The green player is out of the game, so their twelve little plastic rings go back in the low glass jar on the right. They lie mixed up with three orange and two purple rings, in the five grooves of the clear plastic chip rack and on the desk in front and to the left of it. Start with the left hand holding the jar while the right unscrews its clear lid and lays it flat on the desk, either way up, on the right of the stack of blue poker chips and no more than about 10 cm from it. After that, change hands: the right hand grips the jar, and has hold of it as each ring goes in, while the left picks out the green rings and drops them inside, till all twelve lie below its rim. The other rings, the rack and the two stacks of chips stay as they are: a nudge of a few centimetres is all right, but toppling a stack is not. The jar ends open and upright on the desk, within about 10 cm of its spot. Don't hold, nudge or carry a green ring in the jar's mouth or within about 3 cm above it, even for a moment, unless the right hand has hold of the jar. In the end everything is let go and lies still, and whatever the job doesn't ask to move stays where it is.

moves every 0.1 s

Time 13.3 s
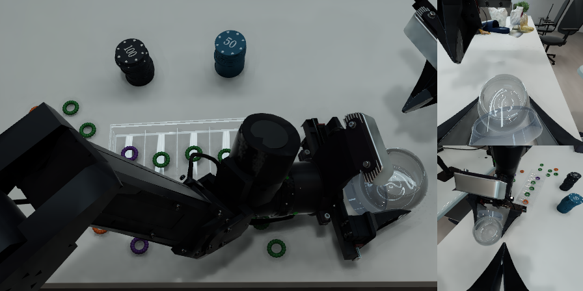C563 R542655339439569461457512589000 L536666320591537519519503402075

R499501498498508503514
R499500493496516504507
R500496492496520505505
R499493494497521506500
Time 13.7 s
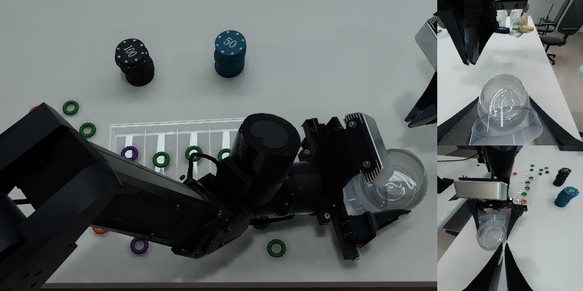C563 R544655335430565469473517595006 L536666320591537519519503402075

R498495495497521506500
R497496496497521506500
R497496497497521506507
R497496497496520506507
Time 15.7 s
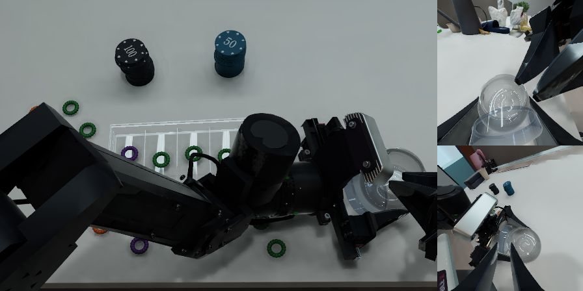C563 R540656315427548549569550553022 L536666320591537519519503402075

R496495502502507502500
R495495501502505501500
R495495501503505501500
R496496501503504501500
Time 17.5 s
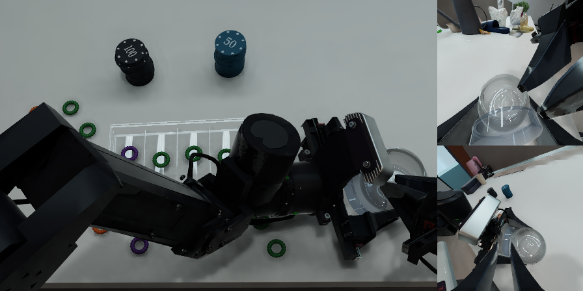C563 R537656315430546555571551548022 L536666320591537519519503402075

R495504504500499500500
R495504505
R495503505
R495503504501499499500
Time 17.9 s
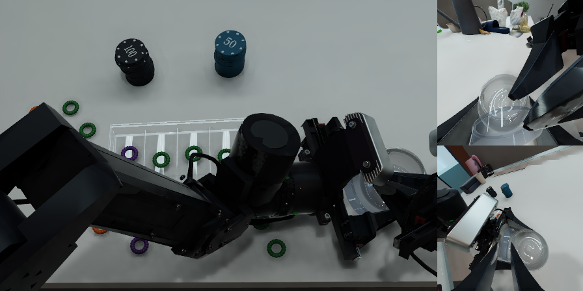C563 R536658316430546555571551548022 L536666320591537519519503402075

R495503505
R495503505
R497502503
hold
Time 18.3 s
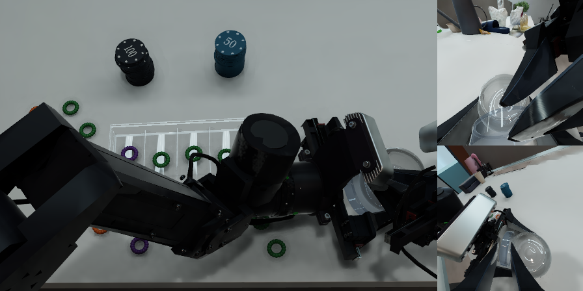C563 R535659318430546555571550549022 L536666320591537519519503402075

R499500500501499500478
R499500499501499500478
R500500499500500500486
R500500499500500500486
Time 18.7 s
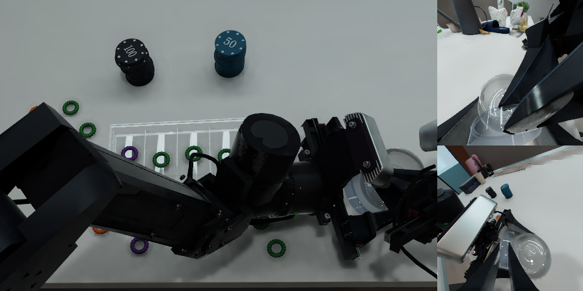C563 R534658318430546555571550549015 L536666320591537519519503402075

R500501498500500500486
R500502499
hold
hold
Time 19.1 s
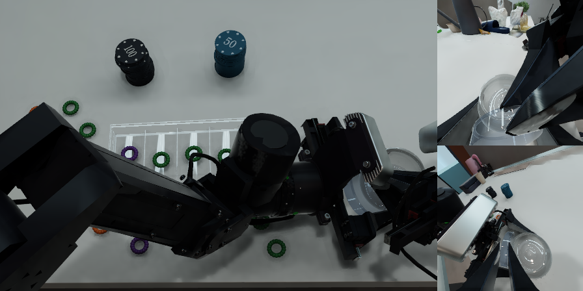C563 R534659318430546555571550549015 L536666320591537519519503402075

hold
hold
R501497501496503504490
R503493503493506509490
R505491505490509512490
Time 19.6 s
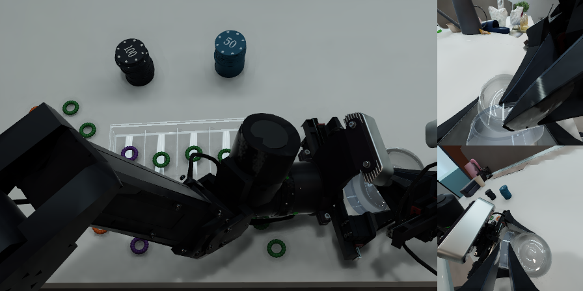C563 R535657318430544556570556543015 L536666320591537519519503402075

R505489506488510514490
R505489506487510515490
R505489506486510515490
R507489506486510514490
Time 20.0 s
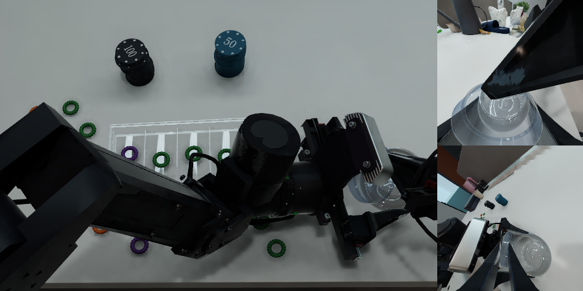C563 R537654320431540560564573524015 L536666320591537519519503402075

R508489506486510514490
R509489505486510514490
R510489505485510514490
R511488505485510514490
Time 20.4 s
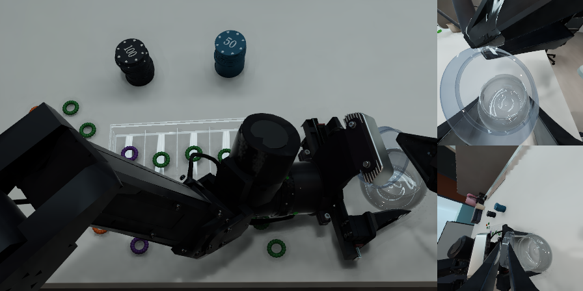C563 R540649322433539563552585502015 L536666320591537519519503402075

R512489505484510513490
R514489504484510512490
R515489504483510511490
R514491508484507511490
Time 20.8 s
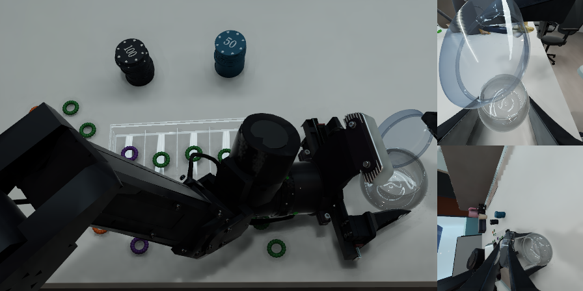C563 R544645324436541565540590482015 L536666320591537519519503402075

R513493512484505510490
R502497518488501508490
R492500522491497507490
R485502525495493506490
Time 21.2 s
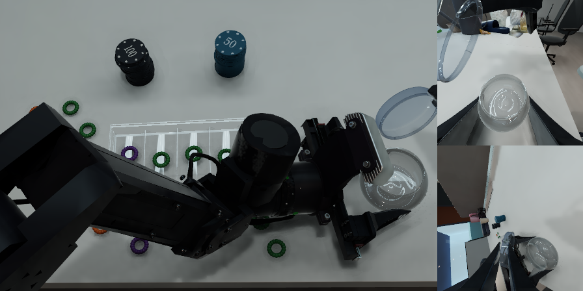C563 R546644331435545561530589466015 L536666320591537519519503402075

R482500528497492505490
R479500529499491504490
R477500528500491503490
R476502527500490502490
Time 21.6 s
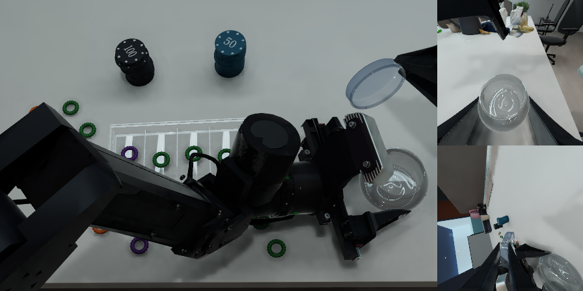C563 R540646342428545553529589465015 L536666320591537519519503402075

R476502527500489502490
R476503527500489502490
R475504525500489502490
R475506524500489501490
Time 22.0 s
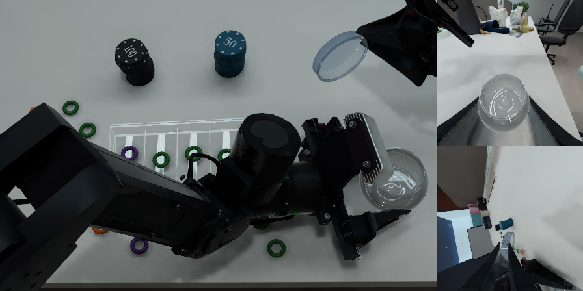C563 R531648354421543544531589468015 L536666320591537519519503402075

R476506521500489501490
R484503512499492501490
R487502509499493501490
R487502510500494501490
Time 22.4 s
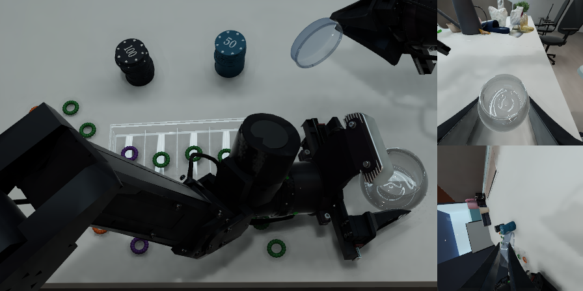C563 R525650362417543536534590471015 L536666320591537519519503402075

R486503510500494501490
R488502507499494501490
R493500503499495501490
R494500501499496501490
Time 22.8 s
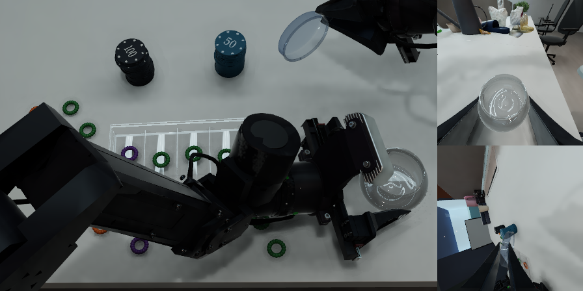C563 R521652365416543532535590473015 L536666320591537519519503402075

R494500501500496501490
R493500503500496501490
R493499503500496501490
R493499502499496501490
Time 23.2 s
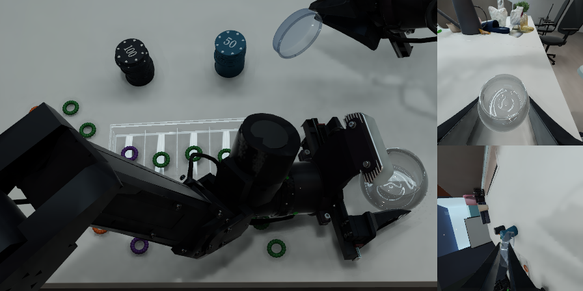C563 R520653367415543530536590474015 L536666320591537519519503402075

R493499502499496501490
R495499500499497501490
R497499498
R498498497
